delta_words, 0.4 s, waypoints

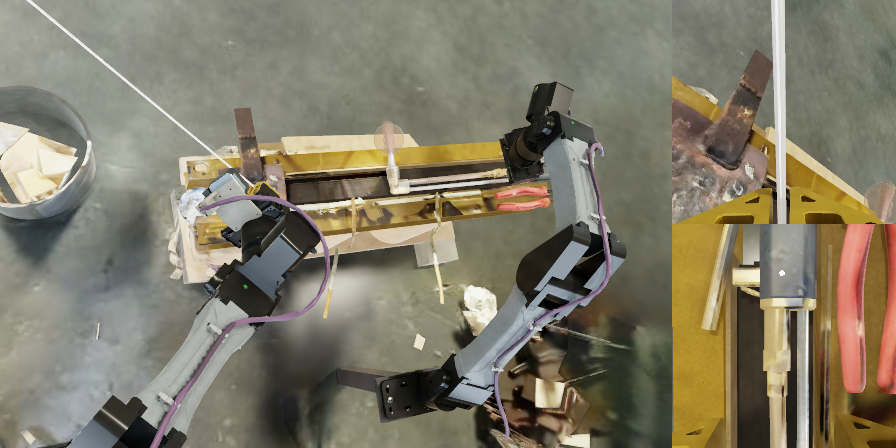R 685 883 363, 41 91 9, 20 1 -98, 38. L 139 815 236, 2 53 85, 63 -66 40, 2. Camera 973, 31 93 22, 95 -32 0

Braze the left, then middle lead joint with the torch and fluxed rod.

R right 3 down 7 near 2 tipnear 1 cw 1 open 1 L right 0 close 2
